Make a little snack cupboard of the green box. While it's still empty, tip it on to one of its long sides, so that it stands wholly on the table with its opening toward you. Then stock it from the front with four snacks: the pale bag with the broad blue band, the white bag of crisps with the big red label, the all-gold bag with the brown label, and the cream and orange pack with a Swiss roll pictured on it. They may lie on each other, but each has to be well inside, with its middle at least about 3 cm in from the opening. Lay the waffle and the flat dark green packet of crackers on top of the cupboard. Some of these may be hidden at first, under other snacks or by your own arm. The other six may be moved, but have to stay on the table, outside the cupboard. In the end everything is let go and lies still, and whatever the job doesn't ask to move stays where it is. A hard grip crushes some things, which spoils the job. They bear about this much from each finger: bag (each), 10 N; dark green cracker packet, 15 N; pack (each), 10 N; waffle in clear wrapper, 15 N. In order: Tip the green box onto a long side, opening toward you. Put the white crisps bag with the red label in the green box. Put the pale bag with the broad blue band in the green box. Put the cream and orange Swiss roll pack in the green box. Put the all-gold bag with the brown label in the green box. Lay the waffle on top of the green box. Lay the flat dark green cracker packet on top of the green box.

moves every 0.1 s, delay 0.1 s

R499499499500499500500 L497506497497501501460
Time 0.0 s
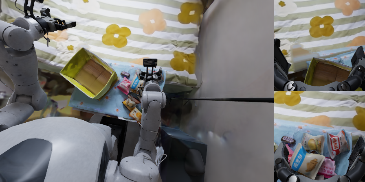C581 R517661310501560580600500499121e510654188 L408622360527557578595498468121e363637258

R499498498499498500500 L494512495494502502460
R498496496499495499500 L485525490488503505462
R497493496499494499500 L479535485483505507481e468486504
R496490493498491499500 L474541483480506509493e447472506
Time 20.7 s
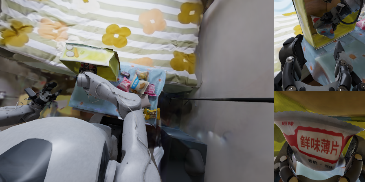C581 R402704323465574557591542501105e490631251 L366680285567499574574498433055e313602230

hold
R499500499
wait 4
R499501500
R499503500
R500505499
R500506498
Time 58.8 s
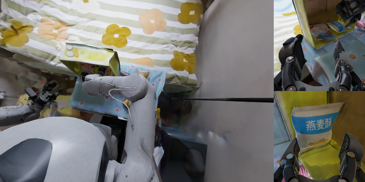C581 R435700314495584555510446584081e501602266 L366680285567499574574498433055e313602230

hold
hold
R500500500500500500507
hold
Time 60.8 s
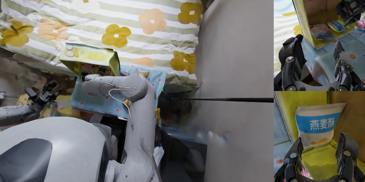C581 R435700314495584555510446584066e501602266 L366680285567499574574498433055e313602230

R500500500500500500507
hold
hold
R500500500500500500507
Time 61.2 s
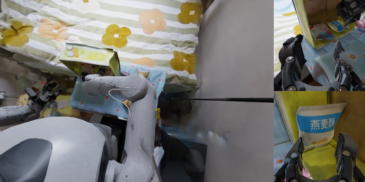C581 R435700314495584555510446584063e501602266 L366680285567499574574498433055e313602230

hold
hold
R500500500500500500507
hold
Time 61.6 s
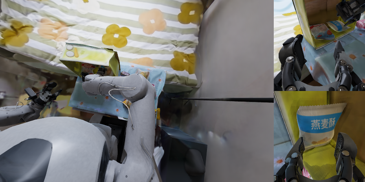C581 R435700314495584555510446584061e501602266 L366680285567499574574498433055e313602230

hold
R500500500500500500507
hold
hold
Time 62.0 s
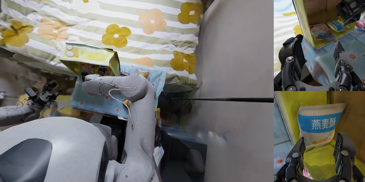C581 R435700314495584555510446584057e501602266 L366680285567499574574498433055e313602230

R500500500500500500507
hold
hold
R500500500500500500507
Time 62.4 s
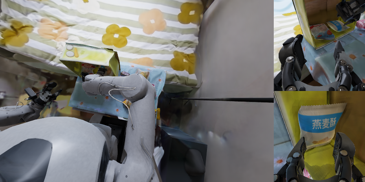C581 R435700314495584555510446584055e501602266 L366680285567499574574498433055e313602230

hold
hold
R500500500500500500507
hold
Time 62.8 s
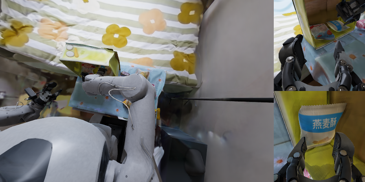C581 R435700314495584555510446584052e501602266 L366680285567499574574498433055e313602230

hold
R500500500500500500507
hold
hold
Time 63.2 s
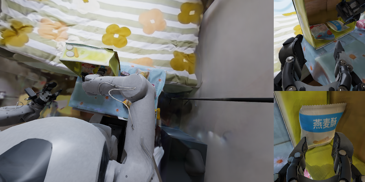C581 R435700314495584555510446584049e501602266 L366680285567499574574498433055e313602230

R500500500500500500507
hold
hold
R500500500500500500507
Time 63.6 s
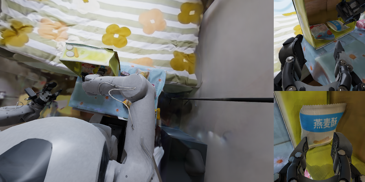C581 R435700314495584555510446584046e501602266 L366680285567499574574498433055e313602230

hold
hold
R500500500500500500507
hold
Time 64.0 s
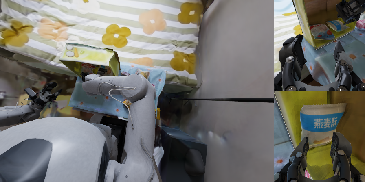C581 R435700314495584555510446584043e501602266 L366680285567499574574498433055e313602230

hold
R500500500500500500507
hold
hold
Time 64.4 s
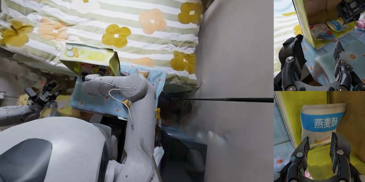C581 R435700314495584555510446584040e501602266 L366680285567499574574498433055e313602230

R500500500500500500507
hold
hold
R500500500500500500507
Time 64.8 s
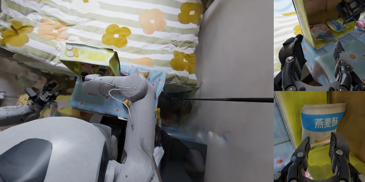C581 R435700314495584555510446584037e501602266 L366680285567499574574498433055e313602230

hold
hold
R500500500500500500507
hold
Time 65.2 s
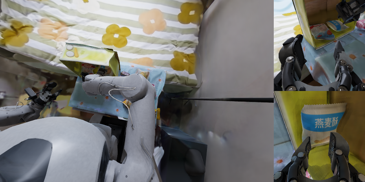C581 R435700314495584555510446584034e501602266 L366680285567499574574498433055e313602230

hold
R500500500500500500507
hold
hold
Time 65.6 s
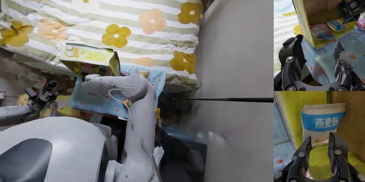C581 R435700314495584555510446584031e501602266 L366680285567499574574498433055e313602230

R500500500500500500507
hold
hold
R500500500500500500507
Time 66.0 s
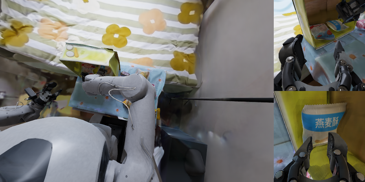C581 R435700314495584555510446584028e501602266 L366680285567499574574498433055e313602230

hold
hold
R500500500500500500507
hold
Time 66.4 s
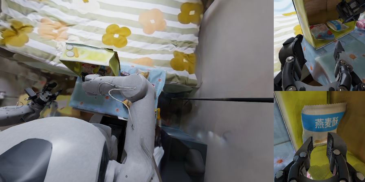C581 R435700314495584555510446584025e501602266 L366680285567499574574498433055e313602230

hold
R500500500500500500507
hold
hold
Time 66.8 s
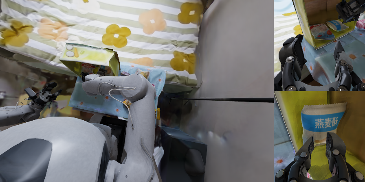C581 R435700314495584555510446584022e501602266 L366680285567499574574498433055e313602230

R500500500500500500507
hold
hold
R500500500500500500507
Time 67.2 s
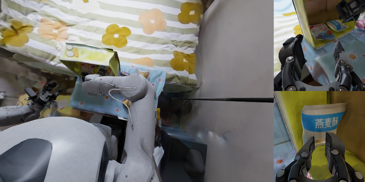C581 R435700314495584555510446584019e501602266 L366680285567499574574498433055e313602230

hold
hold
R500500500500500500507
hold
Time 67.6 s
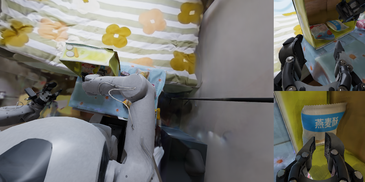C581 R435700314495584555510446584017e501602266 L366680285567499574574498433055e313602230

hold
R500500500500500500507
hold
hold
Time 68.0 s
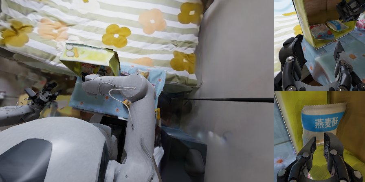C581 R435700314495584555510446584013e501602266 L366680285567499574574498433055e313602230

R500500500500500500507
hold
hold
R500500500500500500507
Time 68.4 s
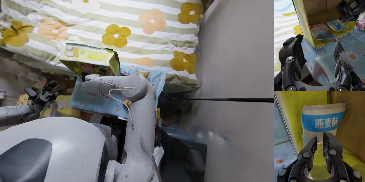C581 R435700314495584555510446584010e501602266 L366680285567499574574498433055e313602230

hold
hold
R500500500500500500507
hold
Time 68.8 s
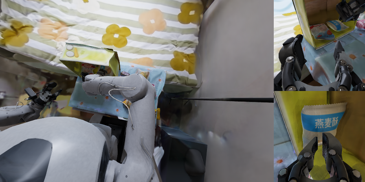C581 R435700314495584555510446584008e501602266 L366680285567499574574498433055e313602230

hold
R500500500500500500507
hold
hold
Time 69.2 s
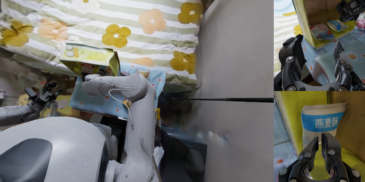C581 R435700314495584555510446584004e501602266 L366680285567499574574498433055e313602230

R500500500500500500507
hold
hold
R500500500500500500507
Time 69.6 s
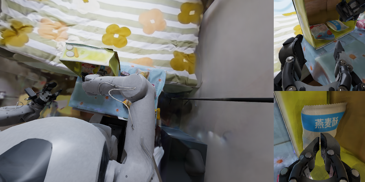C581 R435700314495584555510446584002e501602266 L366680285567499574574498433055e313602230

hold
hold
hold
hold
R500496496500500500540
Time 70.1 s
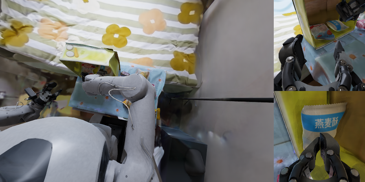C581 R435700314495584555510446584000e501602266 L366680285567499574574498433055e313602230

R500492492500500500540
R500482481500500500540
R500473471500500500540
R498469460500500500540
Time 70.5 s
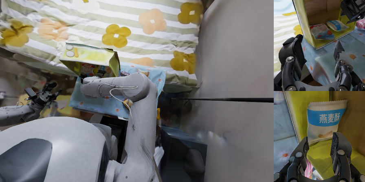C581 R435695308495584554510446584051e503599267 L366680285567499574574498433055e313602230

R499468456500500500539
R510476451497502500523e515489500
R524484449495505500509e521493499
R538498452493507501500
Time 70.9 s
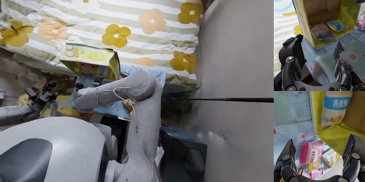C581 R438685289497585552513448585096e507593268 L366680285567499574574498433055e313602230

R546506455492508501500
R553511457491510500500
R552512456491510500500
R552513456491511500500
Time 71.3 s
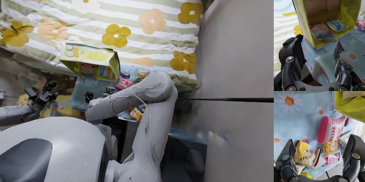C581 R456687270502590543524458588097e521593264 L366680285567499574574498433055e313602230

R551512456490511501500
R551512455490510501500
R552512455491511500500
R551512455491511500500e552508457
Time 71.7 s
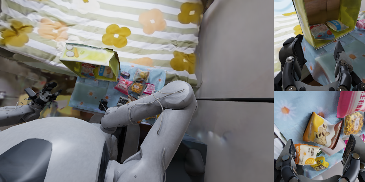C581 R476692253506595530537470588097e538595256 L366680285567499574574498433055e313602230

R550512456491511501500e554507447
R544512461491510500500
R535511470493508500500
R521510485497505500500e520503469
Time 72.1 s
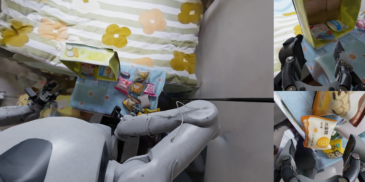C581 R494696237509598518548480586097e555597240 L366680285567499574574498433055e313602230

R512509494499503500500e512507479
R505506496
R502502499
hold
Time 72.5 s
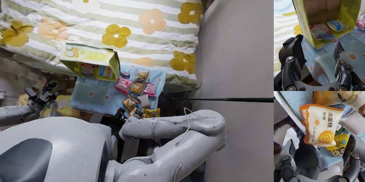C581 R498699234509598515551482584097e560598233 L366680285567499574574498433055e313602230

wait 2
R502503500
R503505500500499500500
R503507500
R503507500500498499500
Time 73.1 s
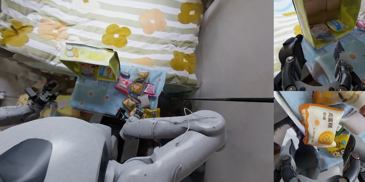C581 R499700234509598516550482585097e560598232 L366680285567499574574498433055e313602230

R502506500
R501506500e502507493
R500506500e503508491
R502507499
